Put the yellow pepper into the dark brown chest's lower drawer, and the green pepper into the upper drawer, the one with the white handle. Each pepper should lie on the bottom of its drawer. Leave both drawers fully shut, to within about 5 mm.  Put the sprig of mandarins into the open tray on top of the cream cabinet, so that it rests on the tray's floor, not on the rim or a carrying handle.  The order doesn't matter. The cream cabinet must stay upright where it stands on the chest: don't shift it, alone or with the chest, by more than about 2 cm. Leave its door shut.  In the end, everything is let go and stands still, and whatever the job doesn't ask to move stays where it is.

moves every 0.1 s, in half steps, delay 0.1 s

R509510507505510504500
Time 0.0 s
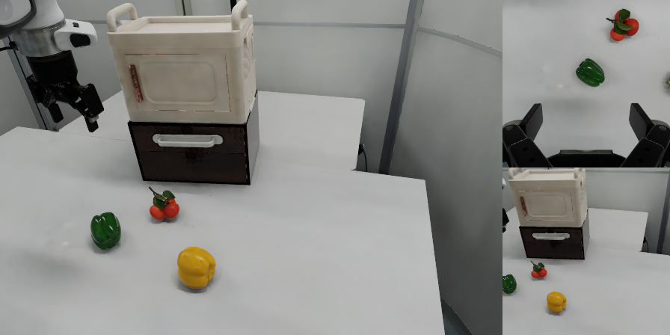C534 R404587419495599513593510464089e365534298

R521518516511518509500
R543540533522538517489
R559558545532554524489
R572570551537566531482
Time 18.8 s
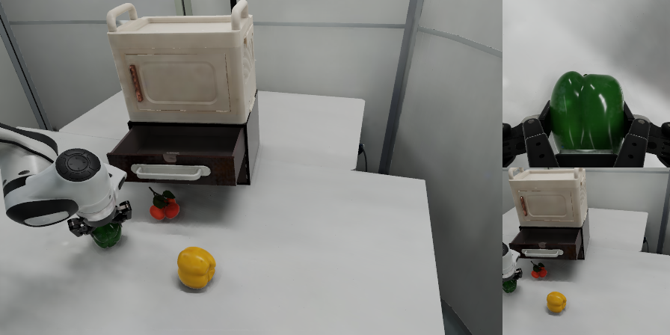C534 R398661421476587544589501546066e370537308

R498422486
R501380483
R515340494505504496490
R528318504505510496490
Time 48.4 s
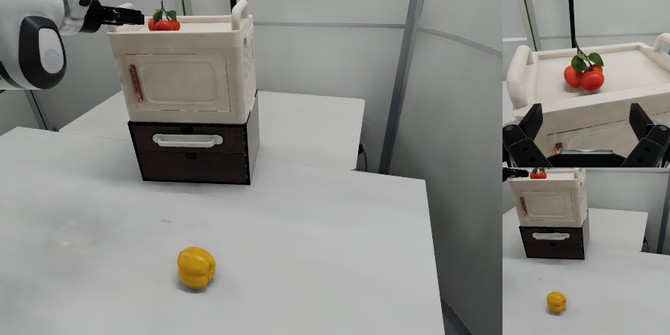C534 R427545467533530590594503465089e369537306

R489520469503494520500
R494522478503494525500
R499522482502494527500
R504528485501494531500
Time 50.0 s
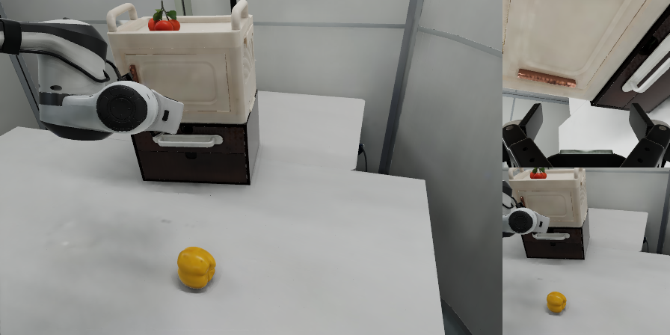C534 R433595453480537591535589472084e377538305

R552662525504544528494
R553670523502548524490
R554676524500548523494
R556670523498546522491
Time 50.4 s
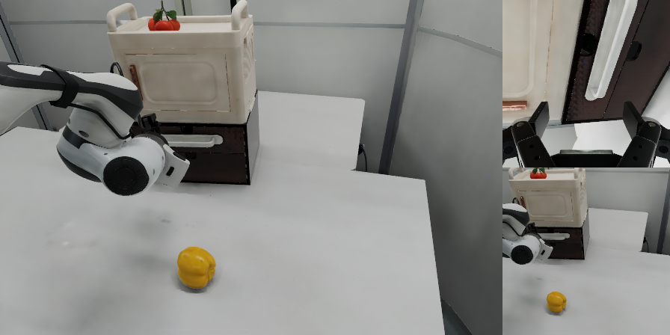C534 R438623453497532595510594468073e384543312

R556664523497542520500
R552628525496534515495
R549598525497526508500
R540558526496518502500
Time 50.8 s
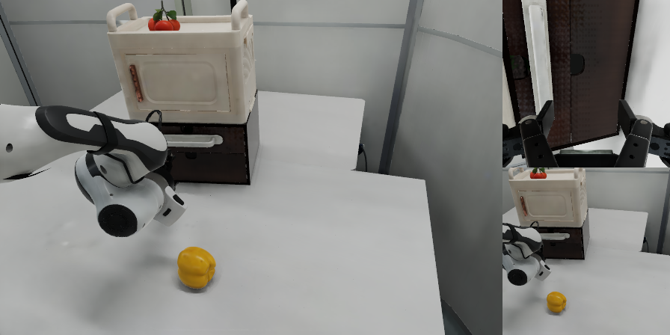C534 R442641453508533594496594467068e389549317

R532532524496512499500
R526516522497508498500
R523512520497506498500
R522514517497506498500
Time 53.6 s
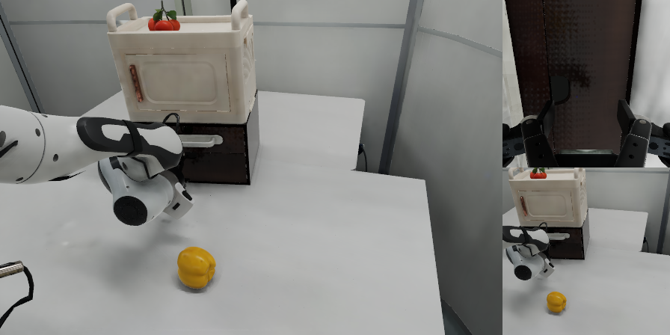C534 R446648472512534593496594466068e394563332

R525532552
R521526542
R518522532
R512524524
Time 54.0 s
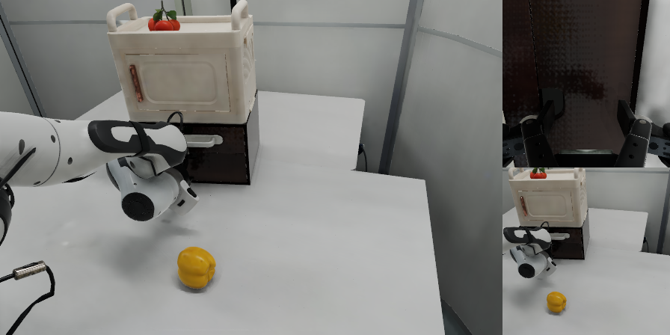C534 R447650477513534593496594466068e395568335

R511524519
R510528513
R510532510
R509532507
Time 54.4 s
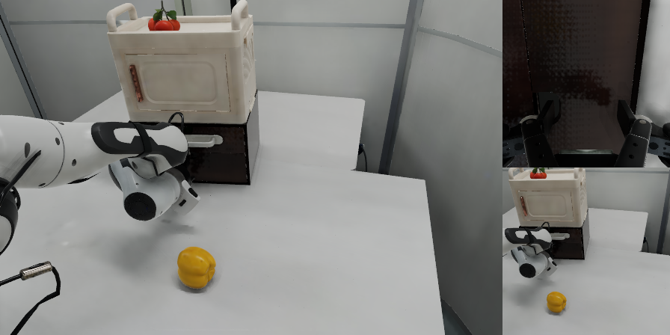C534 R448652478513534593496594466068e395570337

R508528509
R508522509
R508518509
R508518509
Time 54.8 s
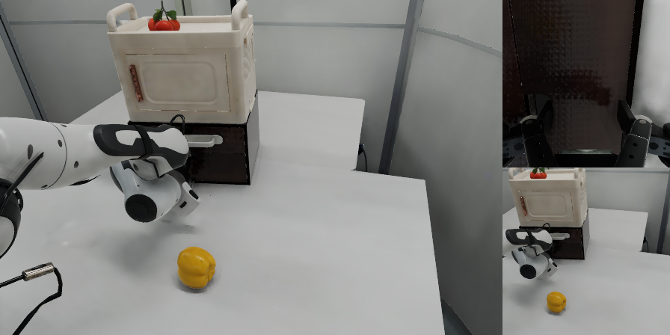C534 R448653478513534593496594466068e396571337

R507518508
R507518508
R505518504
R502516501
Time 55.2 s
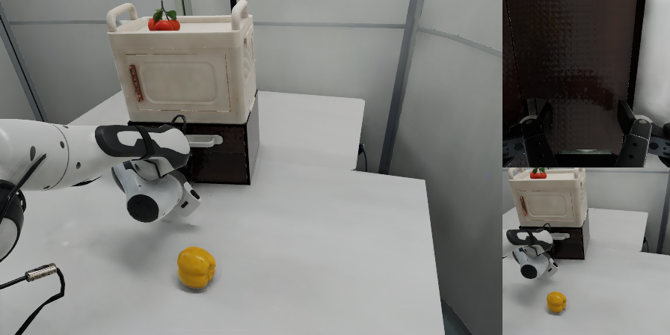C534 R449654479513533593496594467068e396572338

R501514498
R500514497
R499514494
R499514494
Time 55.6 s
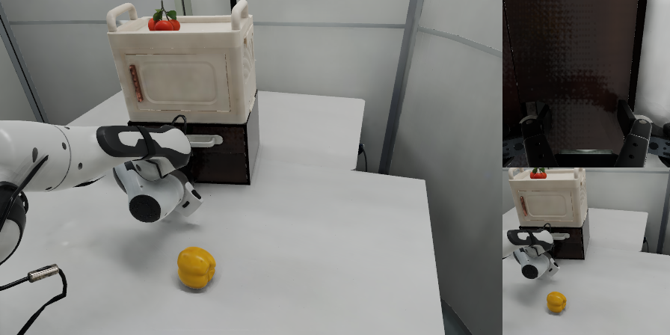C534 R449654479512533594496594467068e396573338

R499514494
R499514494
R499514494
R499514494
R499514494
R497514485
R497514475
R493512454
R490512431
R486512403489502501500
R483512381480502503500
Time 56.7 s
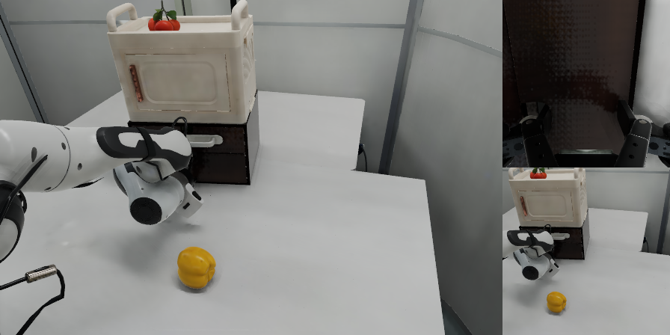C534 R448654476511533594495594467068e395569336

R480510359466502504500
R479510344454502505500
R478508339447502507500
R477508340447504507500
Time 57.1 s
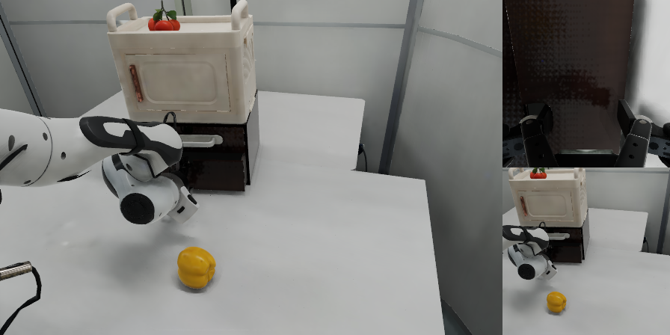C534 R447654461510551586494586450068e393560329

R477508346452504506500
R475506352455502506500
R476506358460502507500
R475506359461502505500
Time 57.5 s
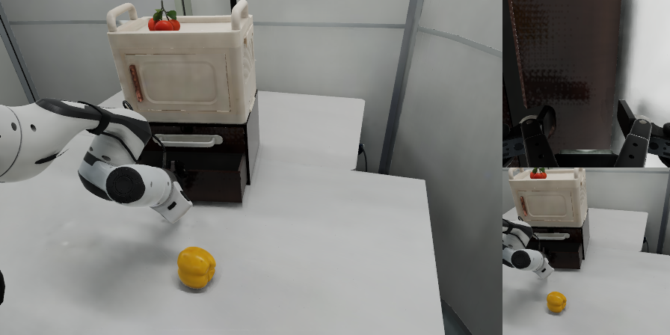C534 R445653449509566575492575435068e389553324

R477506373468502506500
R477506389474502505500
R479508413482502504500
R480508434489500504500
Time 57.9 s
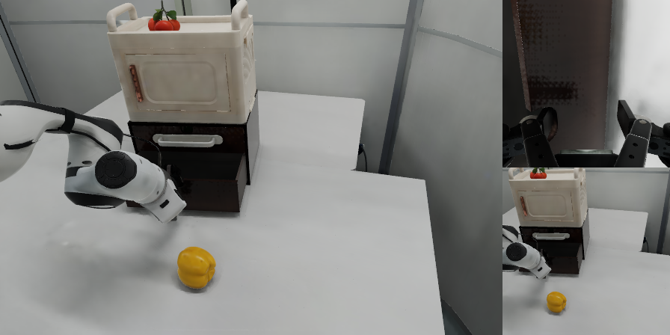C534 R444653438510575566490567426068e384547319

R482508448492498504500
R483508457495498504500
R483508459495498504500
R484508462495496504500
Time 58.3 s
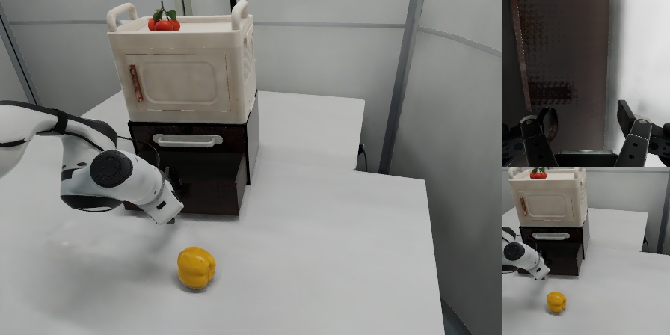C534 R444653437511575565490566425068e383546317

R484508465495496504500
R485508473
R488508483
R489508491
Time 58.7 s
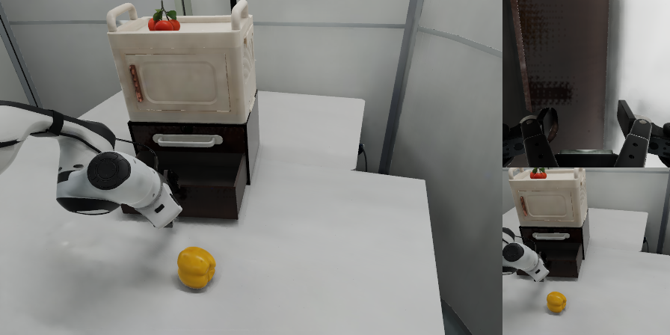C534 R444653432510576564490565424068e382544316

R490508497
R490508500
R490508503
R490508503
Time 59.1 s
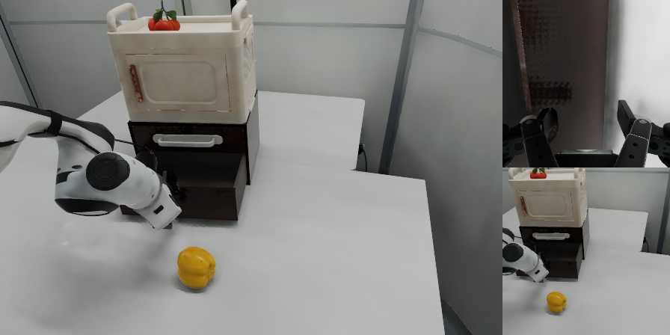C534 R443653432509577564490564424068e382544315

R490508503
R490506503
R493506502
R495504504
R498502503
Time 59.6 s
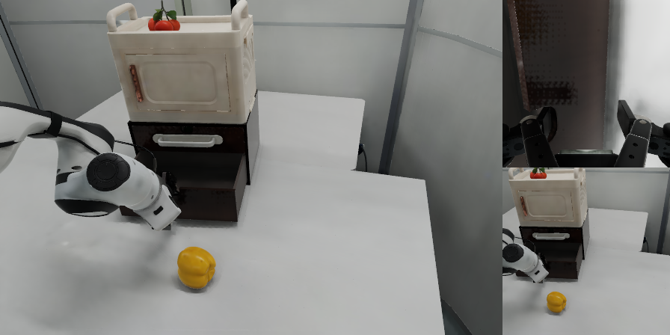C534 R442654432508577563490564424068e382544315

R499500504
R502498504
R504498505
R504498505
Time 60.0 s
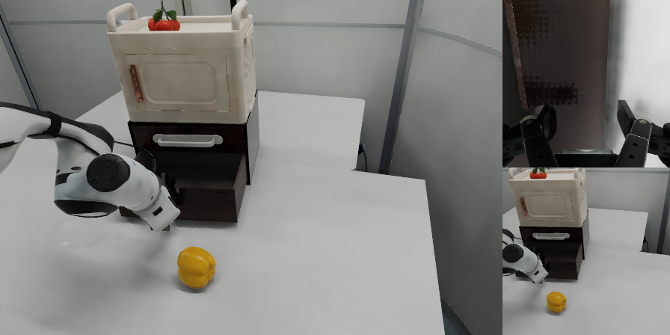C534 R442654432508577563490564424068e382544315

R505498504
R506496505
R506496505
R505478506
R507460508
R508426503502498497500
R508392496504494495500
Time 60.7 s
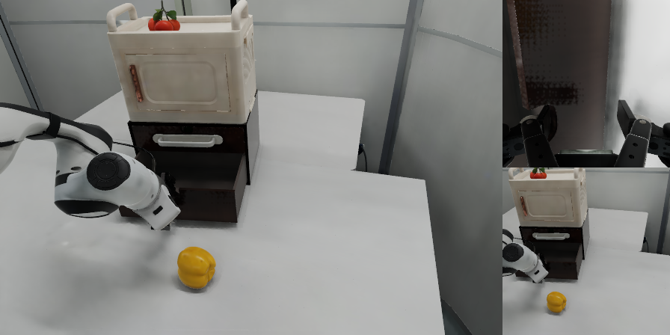C534 R442652432508578562492563422068e381543313

R513376454507474488500
R516370414510454480500
R519374373512436471500
R522376350513428467500
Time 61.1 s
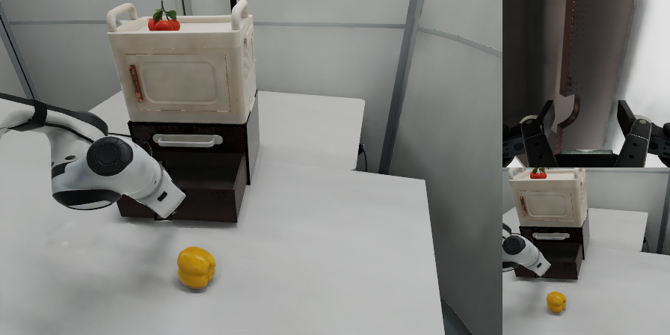C534 R445641425502577564512563424068e377539306

R517376344515422464500
R510376346517420462500
R506386358516418459500
R509398368516418459500
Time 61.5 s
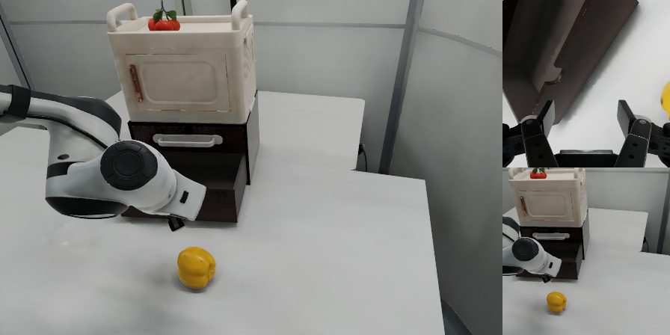C534 R450627399486574565556560443068e371533292

R514418387515418458500
R520432402515416458500
R529450426516416457500
R537462445517416458500
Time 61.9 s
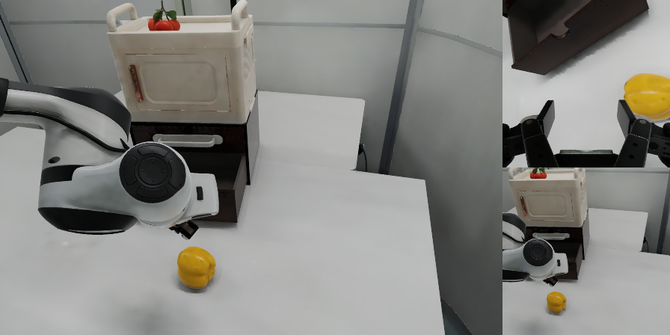C534 R451622383475575561582550472068e370532287

R545484464516416459508
R554500479515414458508
R561520496515414458512
R567532509515414458500
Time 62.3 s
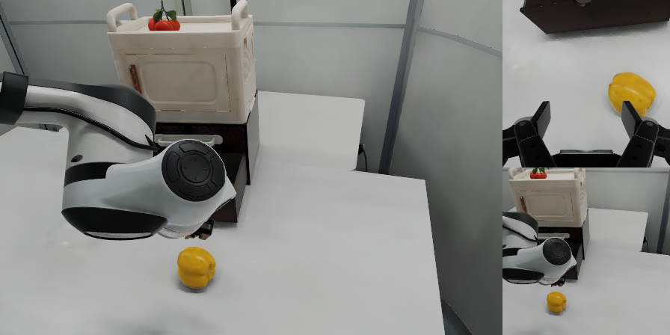C534 R455624376466578552594533512076e376534290

R568540517513414460508
R569544518513414460500
R567538521514418463507
R562532525514422465500
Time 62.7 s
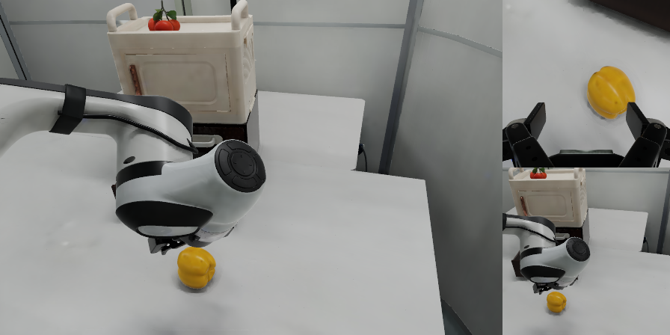C534 R462635376461583540584514552084e387539297

R552516525512438471505
R543502526510452477500
R531486522509470485500
R524474518507482491500
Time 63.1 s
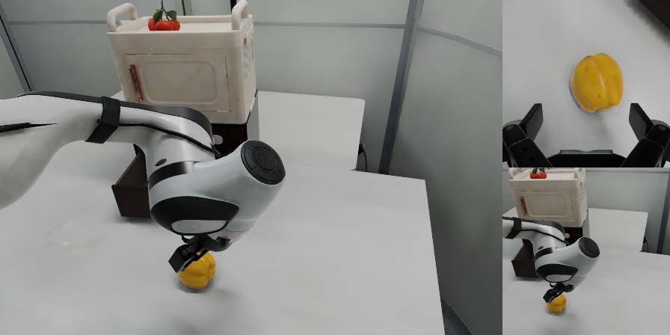C534 R467642377461587532568504573089e393543301

R518468516508490493500
R515466514506494495500
R513466515505494496500
R512468514505496496500
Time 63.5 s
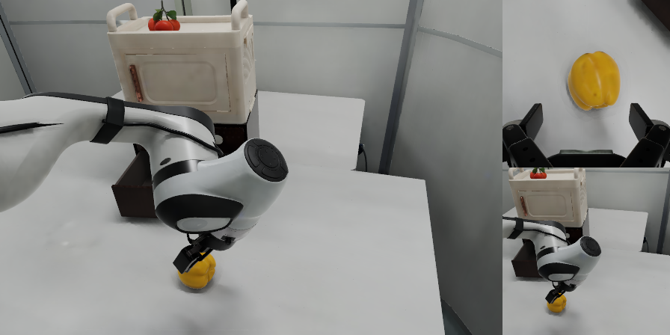C534 R468641378461587532567502574089e394544302

R511472511505496496500
R508484509
R502492504
hold
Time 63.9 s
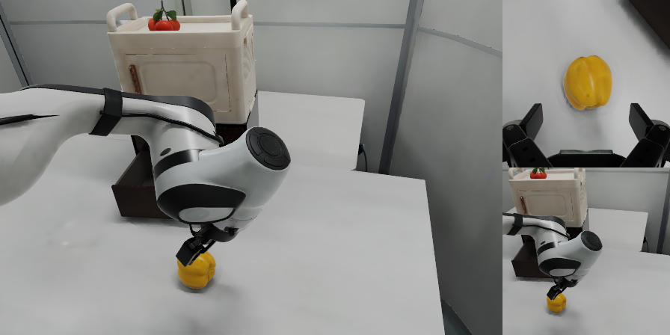C534 R469638379462587532565500576089e394544302

hold
hold
R495512506
R490524513
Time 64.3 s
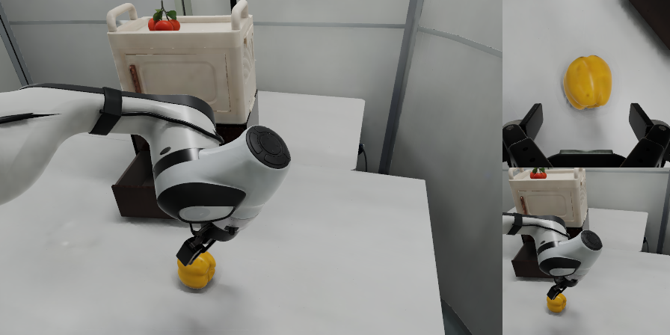C534 R469638379462587532565500576089e394544303

R479550524
R470574532
R467584536
R465584536
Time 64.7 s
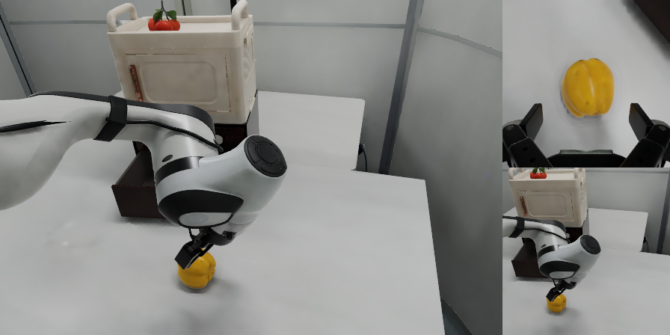C534 R466646382461586531565502576089e395545304

R468574531
R471564528
R476550522
R480544520
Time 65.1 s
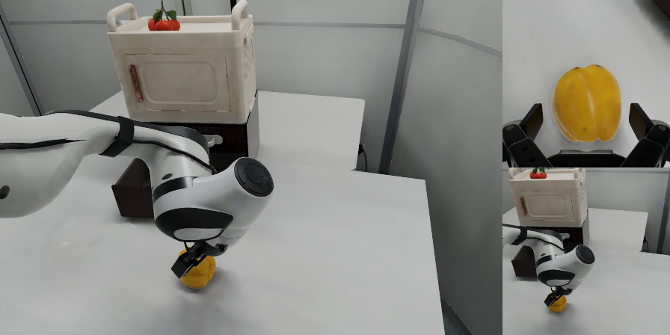C534 R461658387461586531564502576089e396547308

R483532515502504497500
R487524513
R491514508
R495506506504504498500
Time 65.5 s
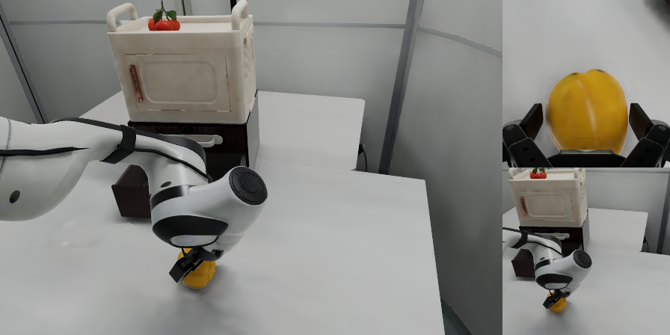C534 R459661388461587531565502576089e397548309

R496502505504504498460
R496502505504504498460
R496502505502504497460
R496504502502504497460
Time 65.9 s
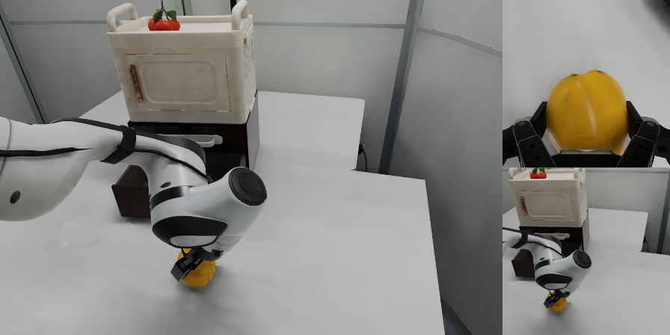C534 R459661388461586532565502576077e396548309

R496504502502502497460
R496504499501502498460
R494504498
R494504498
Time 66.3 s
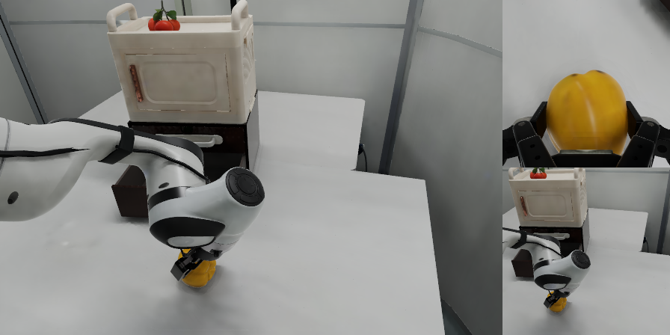C534 R460661389462587533566500575077e396548308

R494504498
R494504498
R494504498
R494504498
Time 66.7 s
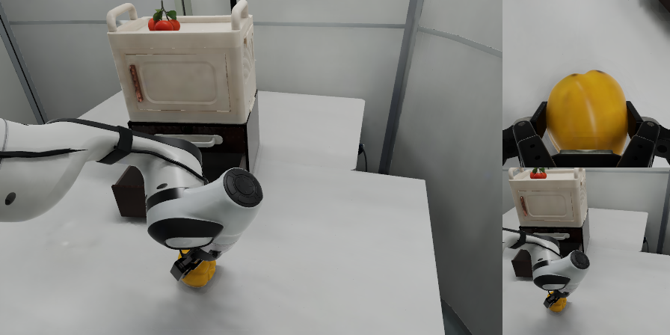C534 R459661389463587533566500575077e396547308

R494504498
R494504498
R494504498
R495504496
R495504496
R495504496
R495504496
R495504496
R495504496
R495504496
R495504496
R495484496
R495466496
R496424499
R496382502
R496348522499510502490
R495330539497520500490
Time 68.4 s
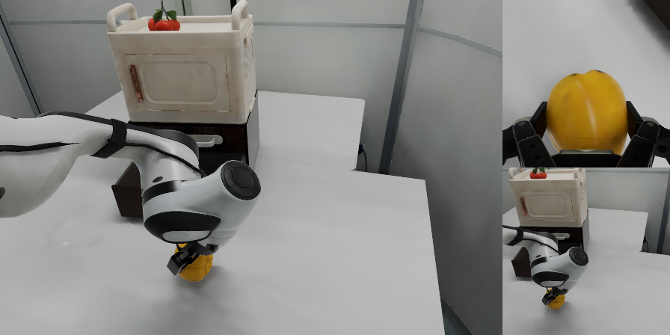C534 R458652390462586535566499575077e393545306

R487332569496536499490
R481342594494546501490
R474370619496554502490
R474396634496560502490
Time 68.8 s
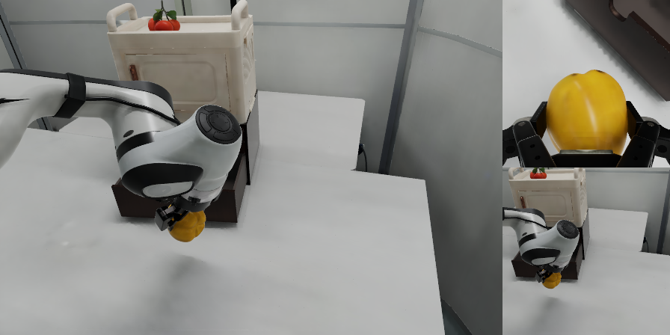C534 R454628405472586542582499557077e385540304

R476432648496568502490
R477458657498574503490
R478484663496578502490
R480504667496578502490
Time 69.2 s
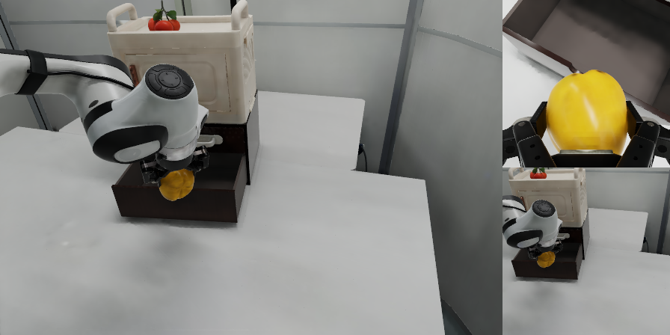C534 R448623429488586550597500523077e381540308

R486524659497576500490
R492536651497572500490
R506560613498550499490
R518578577498530499490
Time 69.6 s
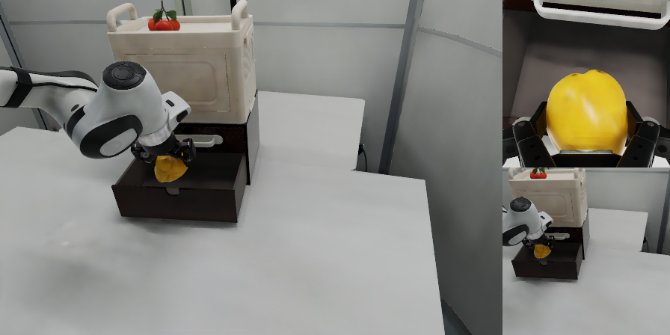C534 R441630447502586551600501494077e380544316

R532594547497516498490
R538600532497510498490
R536590535498506496490
R528580542
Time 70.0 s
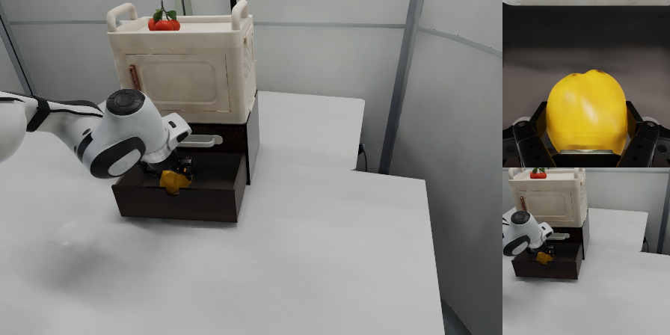C534 R443648450505587549599501487077e382550324

R521556542
R517534541
R515512537
R514500531
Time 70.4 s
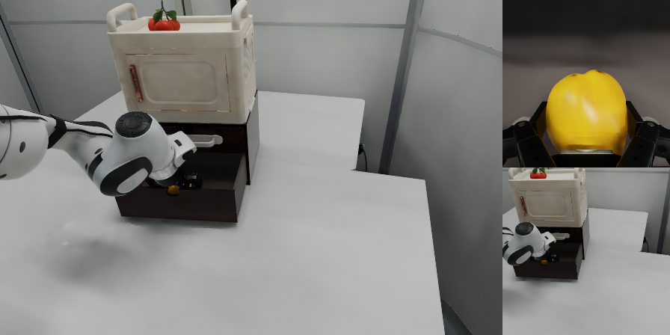C534 R444657452507587549599500486077e385555329

R513500525
R512500524
R512500524
R513500523
R513500523
R511500521
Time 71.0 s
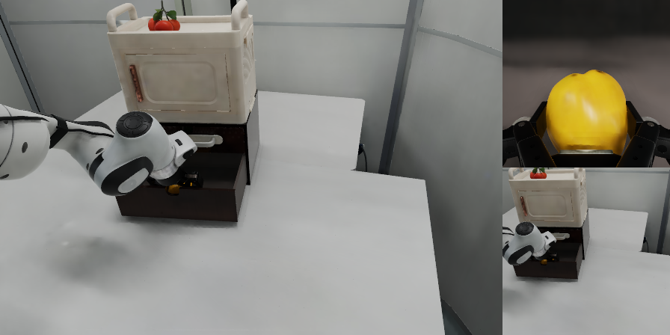C534 R445657453507587549599500486077e385556330

R508500516
R505500509
hold
hold
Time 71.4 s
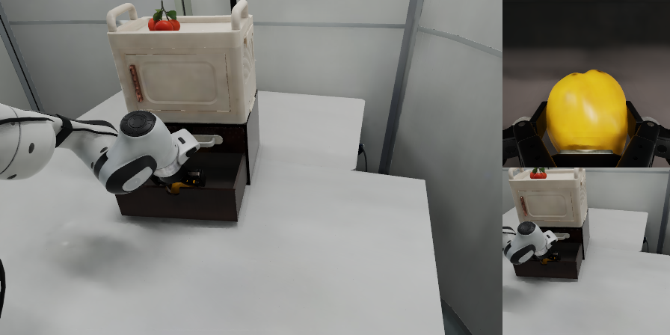C534 R446657456507586550599500487077e386557331

R498500493
R498500493
R498500493
R498500493
R498500493
R498500493
R498500493
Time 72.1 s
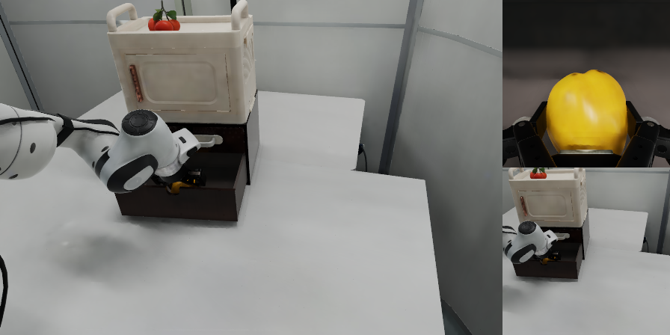C534 R446657456507586550599500487077e386558331

R498500493
R498500493499500502514
R498500493499500502513
R498500493499500502513
R500498497500500500507
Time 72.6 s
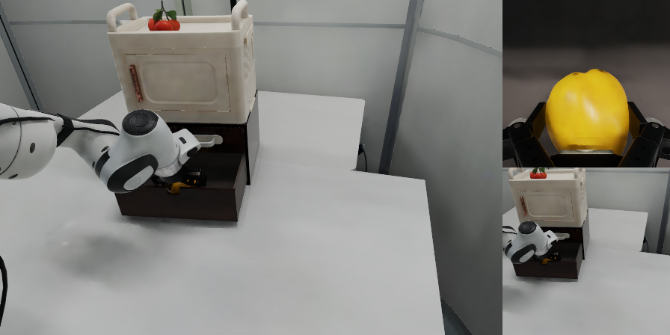C534 R446658454506587548599501487089e386557331

R500490503
R499486507
R499486507
R499486507
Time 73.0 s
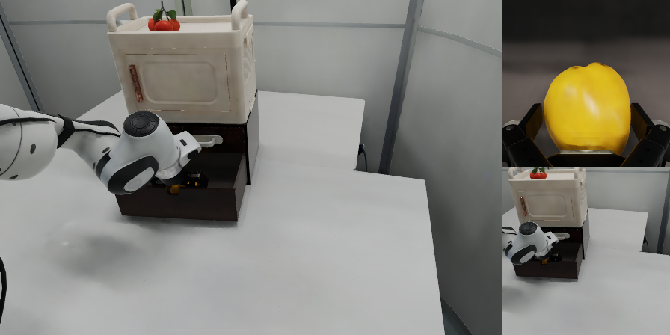C534 R446658454506587548599501487089e386557331

R501488506
R501492506
R500498503
R500482497
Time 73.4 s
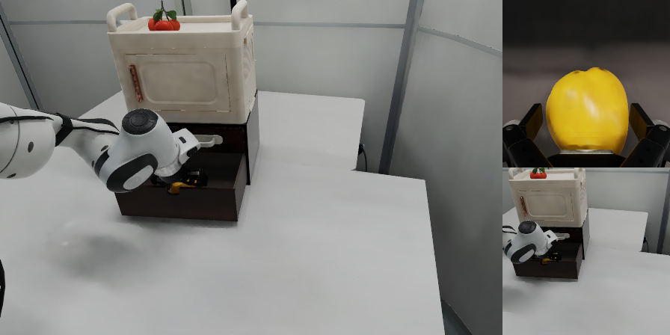C534 R446656455506587549599500487089e385557331

R498464493
R496422482
R493390469
R491386450
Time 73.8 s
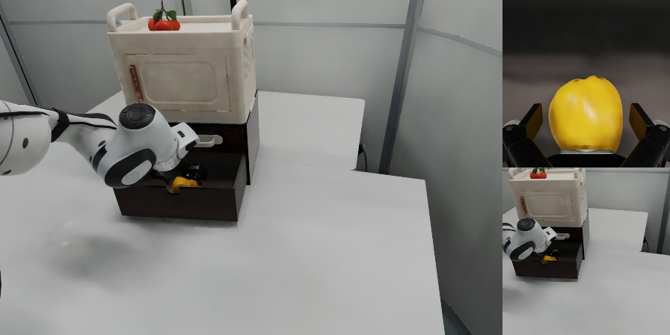C534 R446648456507585551599500488089e384554328

R489396433
R488430417504504501490
R487460409513504500490
R486488401521502499481
